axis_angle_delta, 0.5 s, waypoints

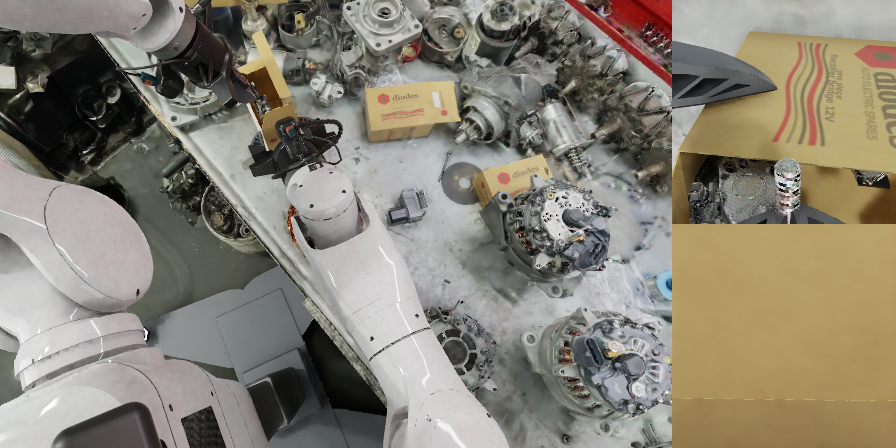R 262 415 73, 1 86 -50, 100 -1 0, 67. L 235 454 156, 39 -14 -91, -2 99 -16, 8. Camera 193 39 762, 12 26 -96, 91 -42 0

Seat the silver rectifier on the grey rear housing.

right position: -0.2 0.0 0.0; rotation: -0.06 0.28 0.96 0.5; gripper: 2.6
left position: -0.2 0.3 3.3; rotation: 0.59 -0.81 -0.02 1.0; gripper: 0.0
